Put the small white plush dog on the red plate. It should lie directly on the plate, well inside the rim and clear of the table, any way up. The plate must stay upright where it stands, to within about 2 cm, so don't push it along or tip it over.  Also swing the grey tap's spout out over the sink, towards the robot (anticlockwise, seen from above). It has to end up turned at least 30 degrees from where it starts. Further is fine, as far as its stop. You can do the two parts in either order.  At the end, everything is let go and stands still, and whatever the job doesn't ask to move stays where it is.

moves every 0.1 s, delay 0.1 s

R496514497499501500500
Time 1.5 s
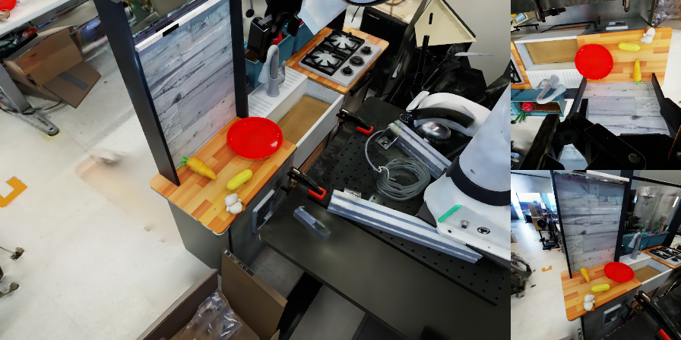C553 R512601398492597525433513427087e625509339

R492528493498501500500
R491531493
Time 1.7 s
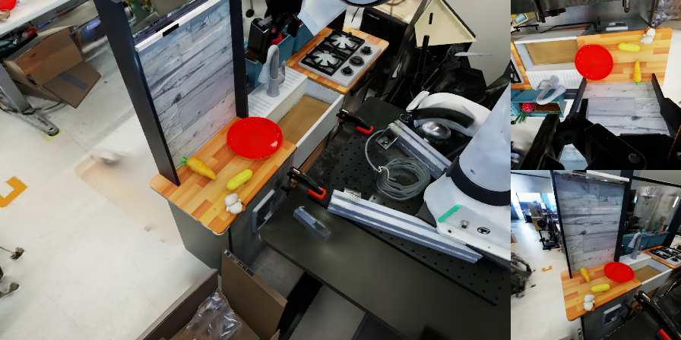C553 R512602398492597524433513427087e624509339

R488538492497502501500
R486540491497503501500
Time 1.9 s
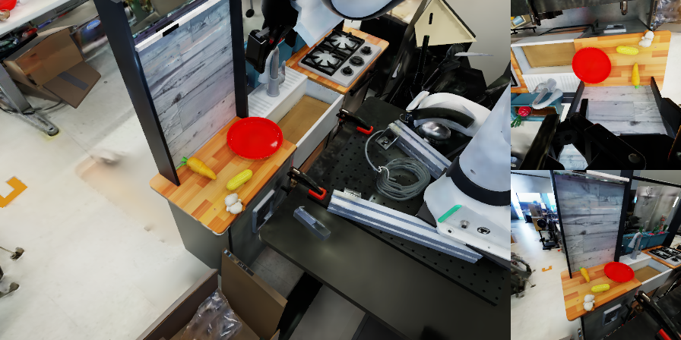C553 R511607396493597523433512427087e622508341

R484544491497503501500
R486536493498503501500
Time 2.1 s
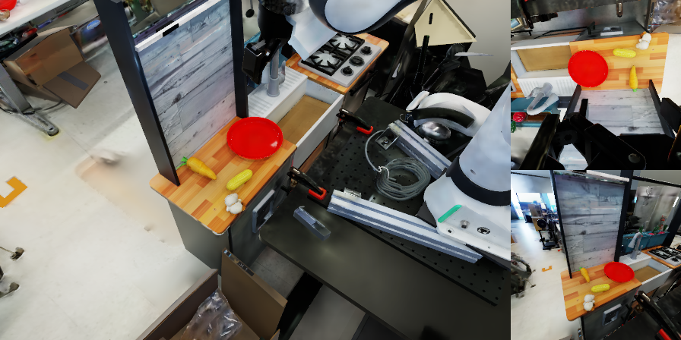C553 R509613395493597521432511428087e619508343

R486538494498503501500
R486539495499503501500
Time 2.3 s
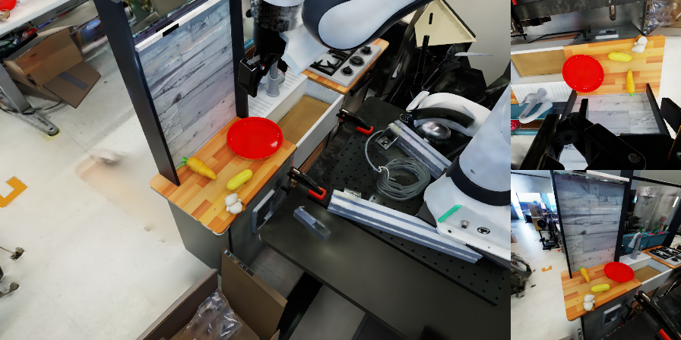C553 R507619393493598519431509428087e615507345

R486543495499503501500
R488536497
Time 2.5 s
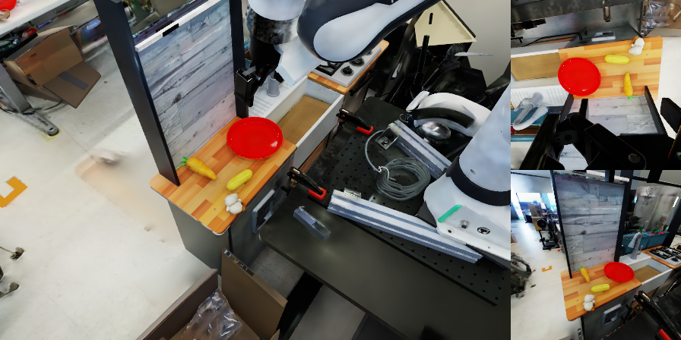C553 R506624391493598518430508429087e611507348

R487538497499502501500
R486539497499502501500
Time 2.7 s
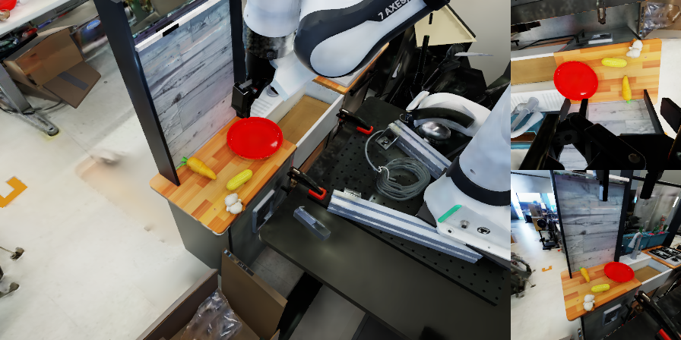C553 R504630390493598517429507430087e607507351

R484543496498503501500
R486537496498503501500
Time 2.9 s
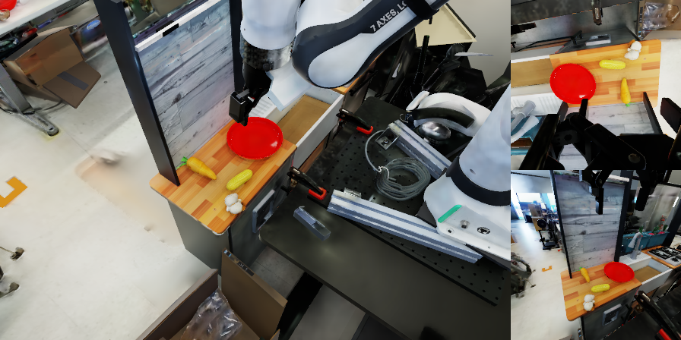C553 R503636389493598516429507430087e603508354

R484538496498503501500
R482539496498502501500
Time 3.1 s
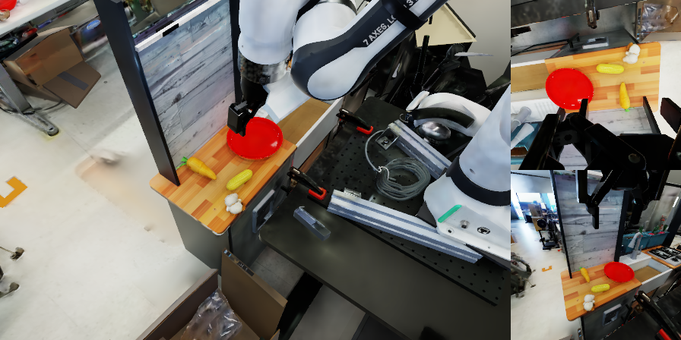C553 R502642387494599515428506431087e598509357

R479542494497503502500
R481536495497502502500
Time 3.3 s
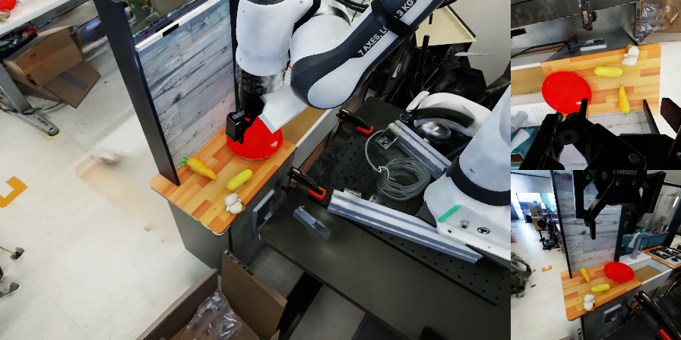C553 R501648386494599514427505432087e594510361

R481538495497503501500
R480540497497503501500
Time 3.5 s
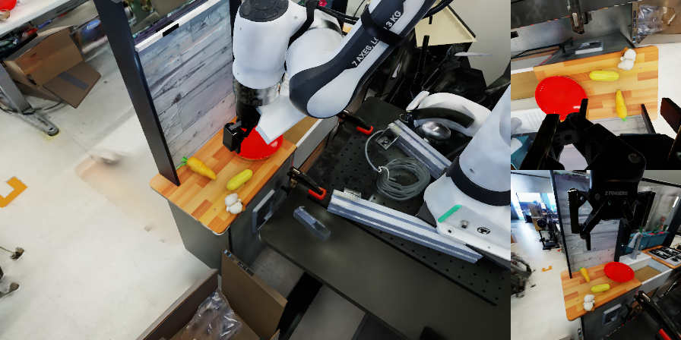C553 R499654384494599512427504432087e589512365

R479544496497503501500
R481537497497502502500
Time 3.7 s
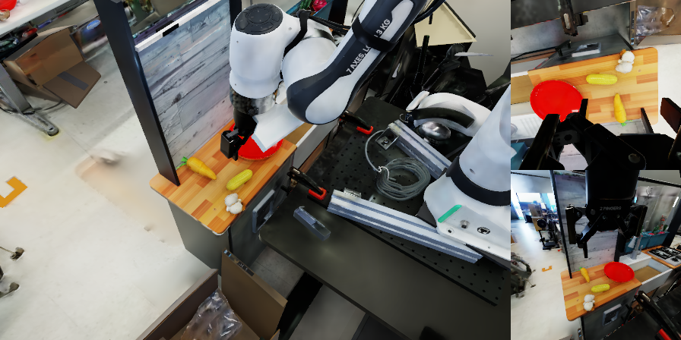C553 R498659384494599511426503433087e585514369

R481540496497502501500
R481542497497503502500
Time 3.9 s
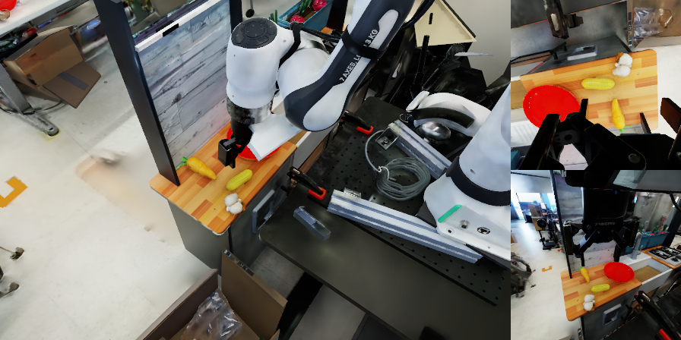C553 R496665382494599509425502434087e580517372

R481546496498503502500
R483539497498502501500
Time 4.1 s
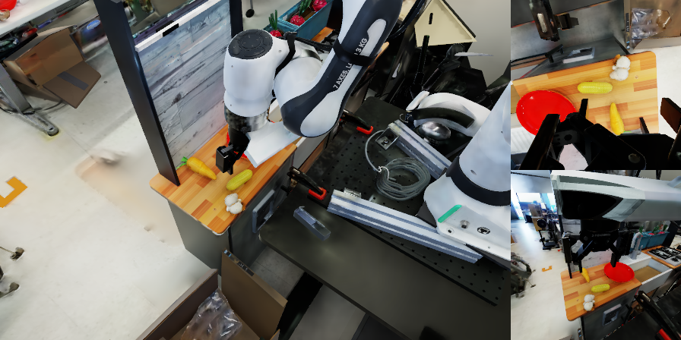C553 R495670382494600508424501435087e575521375

R484541498498502501500
R484543499498502501500
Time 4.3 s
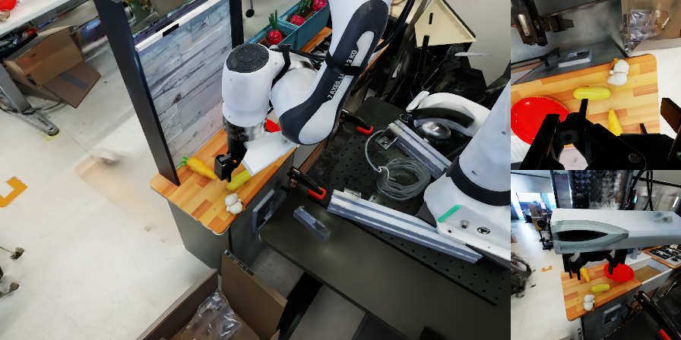C553 R494677380494600506424500435087e570524377

R484546500498503502500
R486540500498502502500
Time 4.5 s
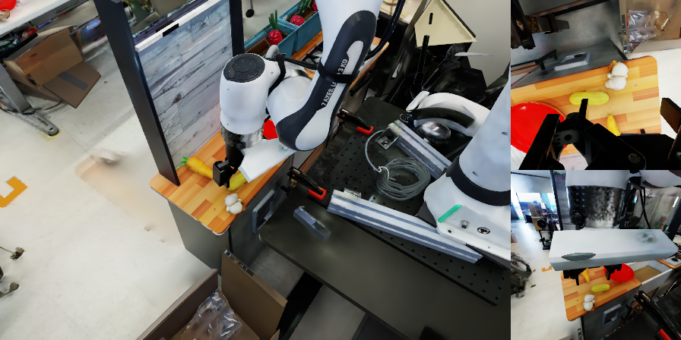C553 R493682380495600505423499436087e566528378

R486537501498502502500
R487532503
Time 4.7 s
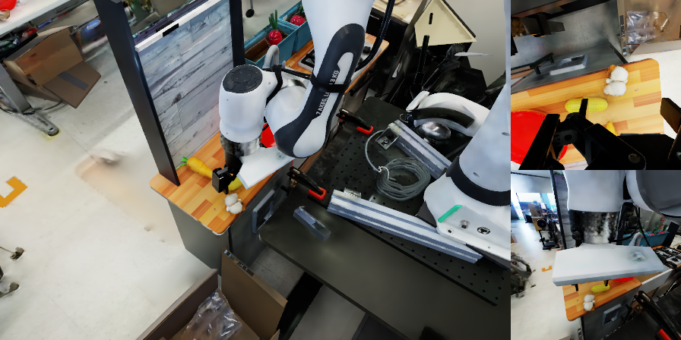C553 R492688379495600503422498437087e562533380

R488528504499502502500
R489524503
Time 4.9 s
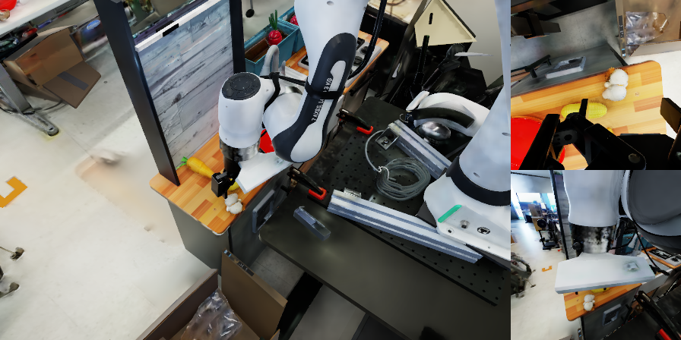C553 R491693379494600502422497438087e559536381

R490520503
R491515503
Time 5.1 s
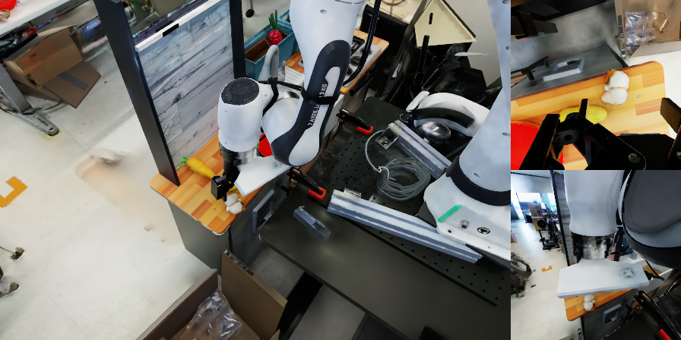C553 R491696379494600502421497438087e557539381

R492512503
R492511503
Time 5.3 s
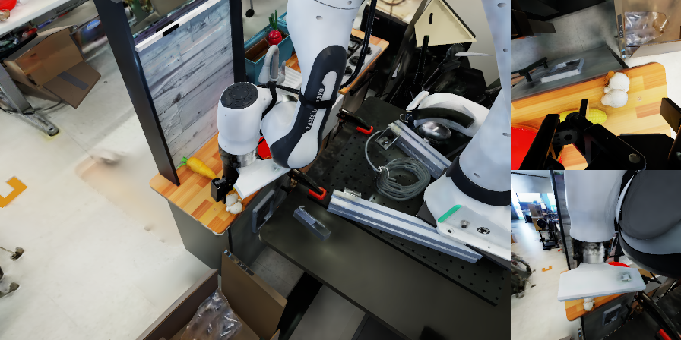C553 R490699379494600501421496438087e556541382

R493510504500501502500
R493511504
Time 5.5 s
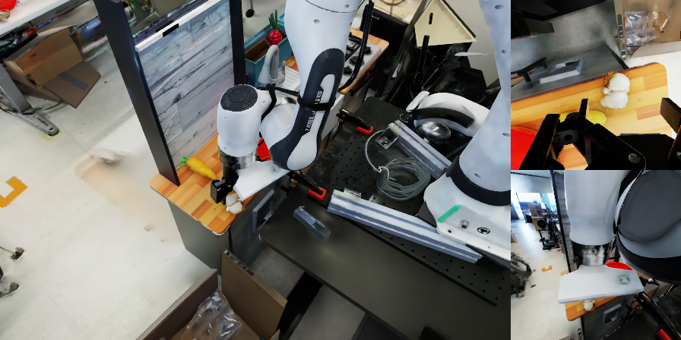C553 R490700379494600501421496438087e555542382

R493511504
R494509504
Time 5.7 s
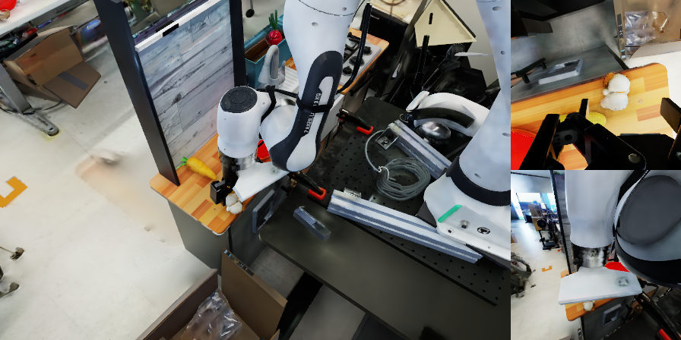C553 R490701379494600501421496439087e554543382

R494506503
R494503503
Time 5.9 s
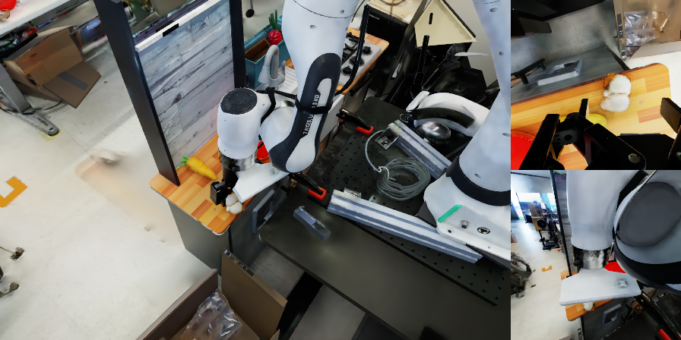C553 R490703379494600500421496439087e553544382

R494501503
R494500503
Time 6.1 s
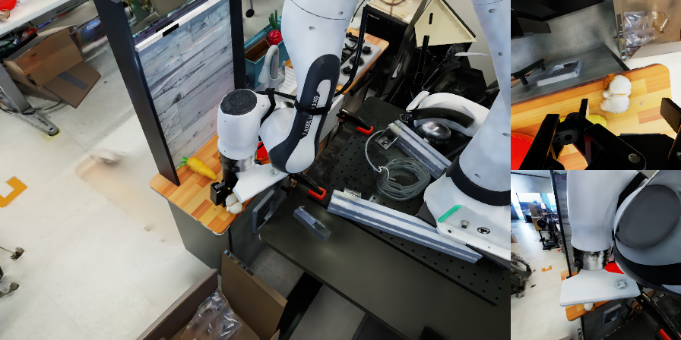C553 R489703379494600500421496439087e553544382

R496501503
R498501502
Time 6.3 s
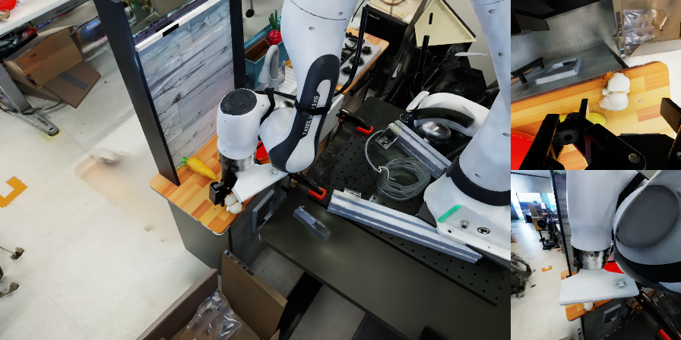C553 R489703379493600501421495439087e553545382

hold
hold
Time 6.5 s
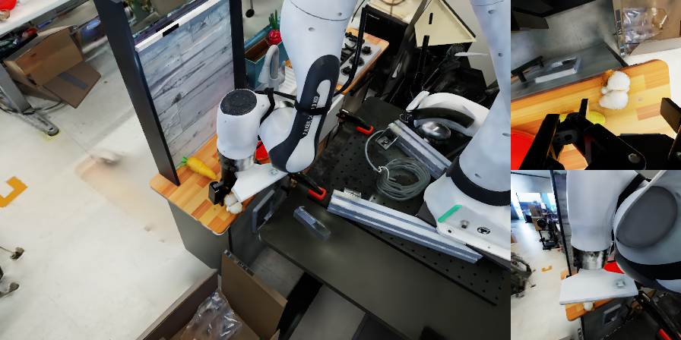C553 R488703380493600501421495439087e553545382

hold
hold
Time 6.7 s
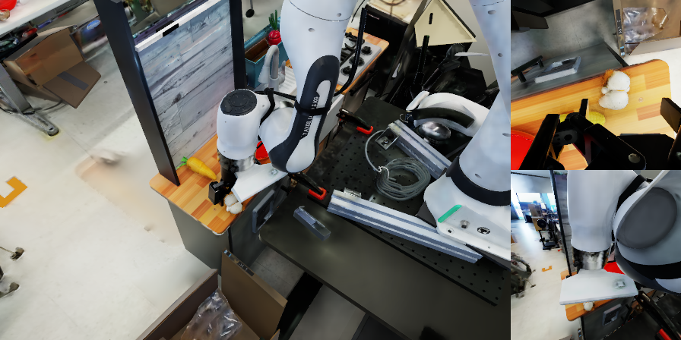C553 R488703380493600501421495439087e553545382

hold
R498510503500500500493
R496519505500500500493
R496520505500500500495
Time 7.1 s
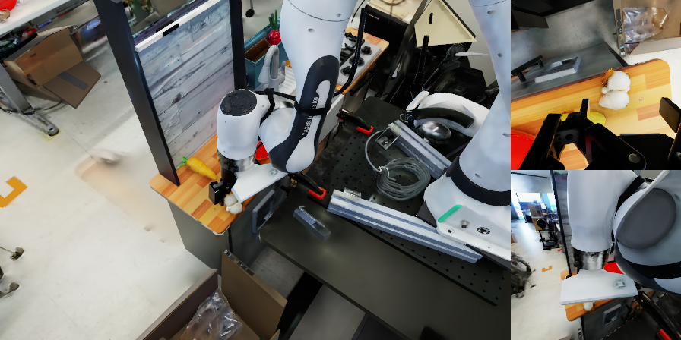C553 R488704380493600502421495439082e552546382

R496523503
R496522502
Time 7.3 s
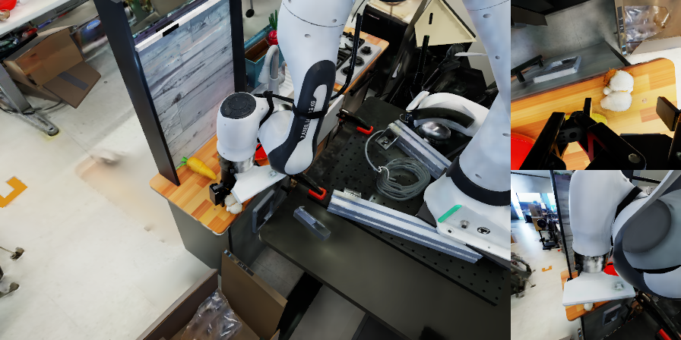C553 R488707381493600502421495439079e551548382

R496520501
R496516501
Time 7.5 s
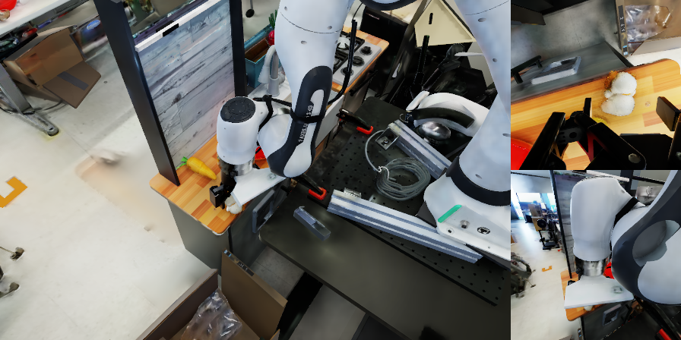C553 R488710381493600501421495439079e549551382

R496513500
R497511501
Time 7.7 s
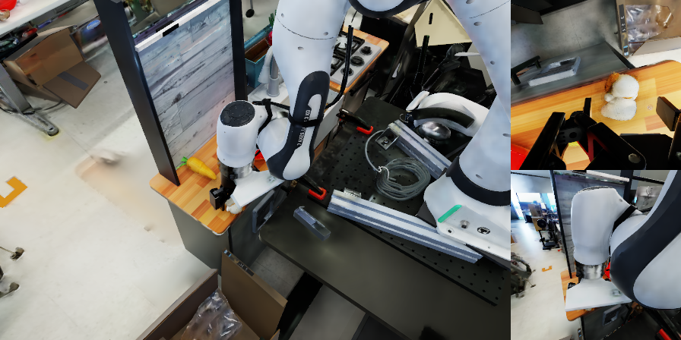C553 R487713381493600501421495439079e548553382

R497510501
R498510501
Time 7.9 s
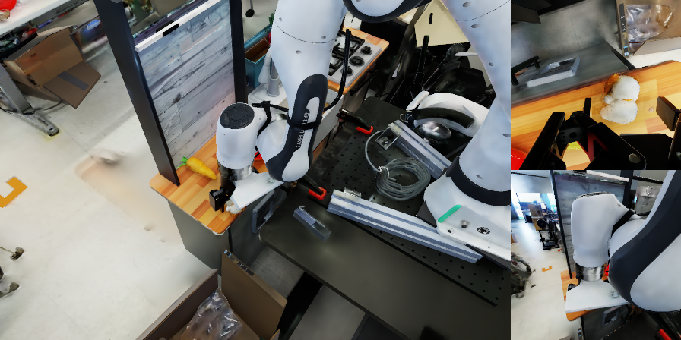C553 R487714381493600501421495439079e547554382

R498509500
R498509500
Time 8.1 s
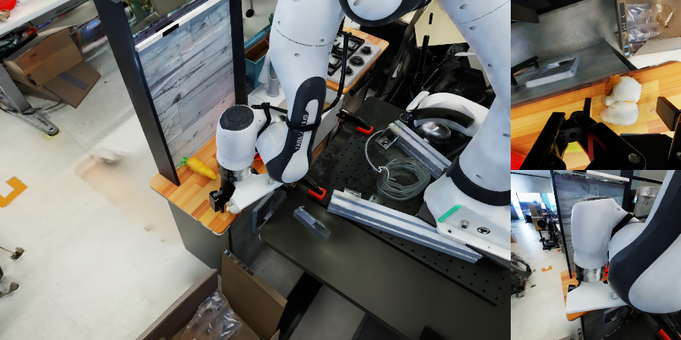C553 R487716381493600501421495439079e547555382

R498506500
R498504500
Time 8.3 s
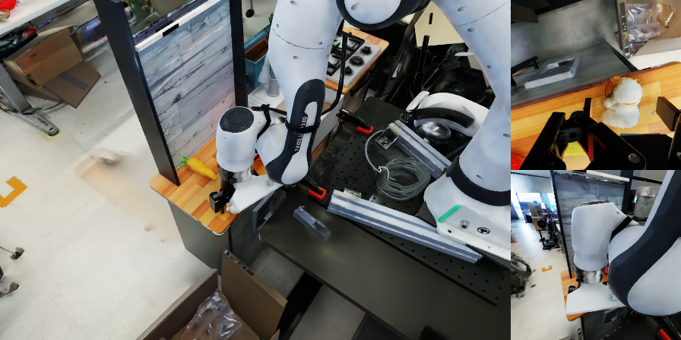C553 R487717381493600501421495439079e546556382

R499502501500500500460
R499500501500500500460
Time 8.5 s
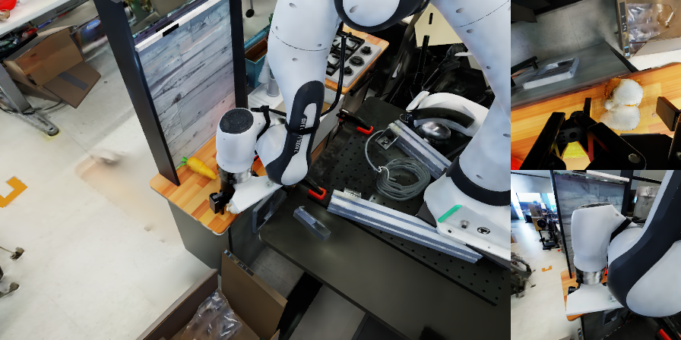C553 R487717381493600501421495439078e546557382

R499500501500500500460
R500500501500500500460
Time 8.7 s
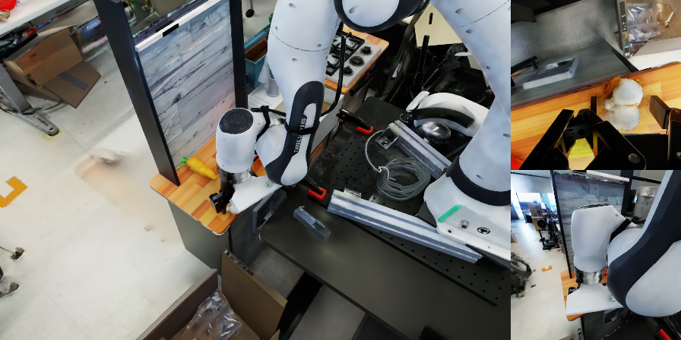C553 R486717381493600501421495439062e546557382

R500500500500500500460
R500500500500500500460
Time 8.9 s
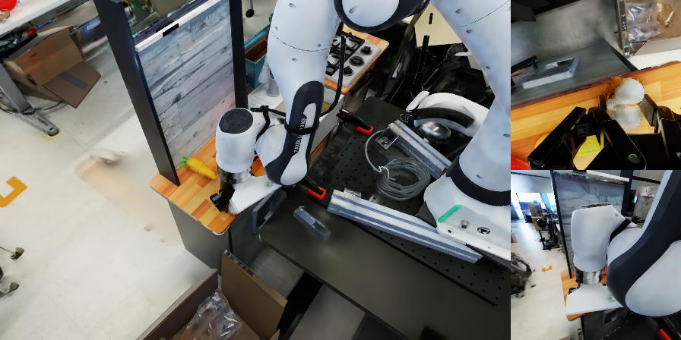C553 R486717381493600501421495439042e546557382

R501500500500500499462
R502501501500500499465
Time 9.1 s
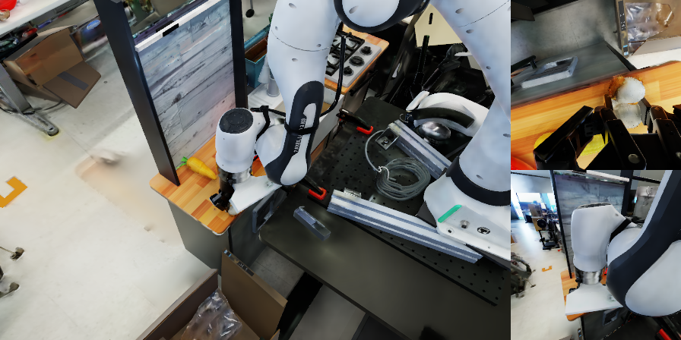C553 R486717381492600501421495439034e546557382

R502501501500500499466
R502501501500500499466
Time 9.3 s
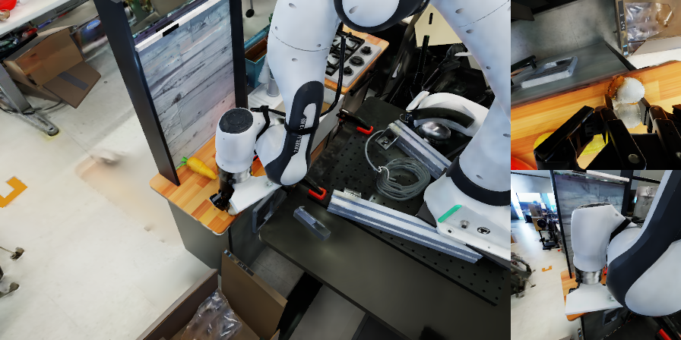C553 R486717381492600501421494439033e546557382

R503501501
R503501501
R503501501
R503501501
R503501501
R503501501
R503501501
R503501501
R503501501
R503501501
R503501501
R503501501
R504488501500501499490
R504476502
R507455508500503499490
R512436513500505498490
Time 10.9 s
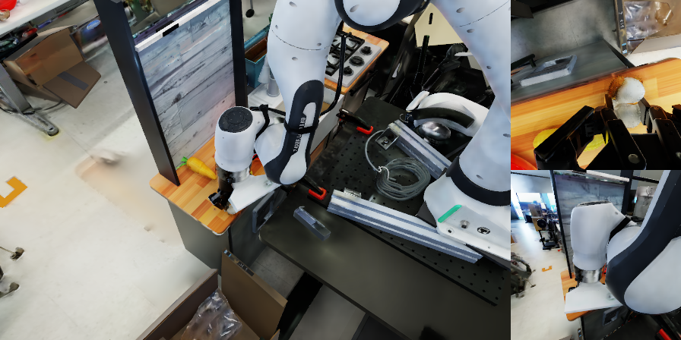C553 R485716382491600502421494439033e547556382

R519438525500506497490
R525447534500505496490
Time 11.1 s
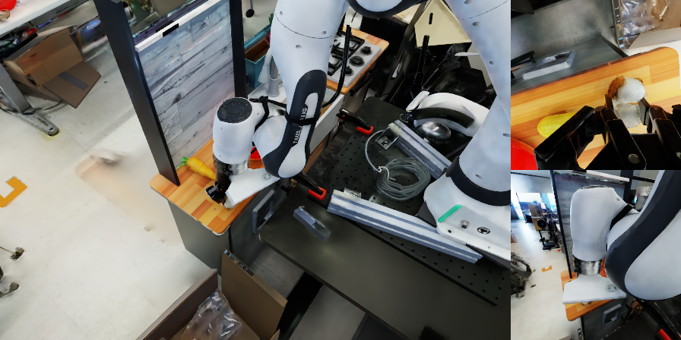C553 R483709384490599502419493441033e549551384

R529460539500504496490
R530475540499503496490
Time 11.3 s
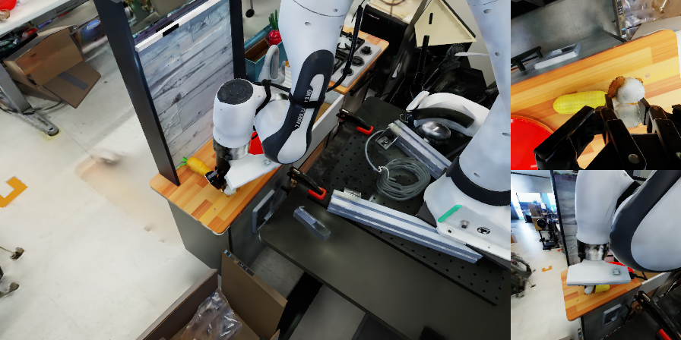C553 R485702391490599504418494444033e554546386

R528485540498503496490
R526491539498502496490
